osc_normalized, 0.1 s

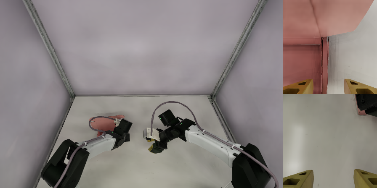R 259 -12 147, -3 66 -75, 100 2 -2, 40. L 370 153 57, 59 5 -80, 9 -100 1, 30. Camera -73 42 861, 70 -2 -71, -1 -100 1

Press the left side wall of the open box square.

[0.000, 0.000, 0.000, 0.000, 0.000, 0.000, 0.13, 0.002, 0.003, -0.009, 0.000, 0.000, 0.000, 0.35]
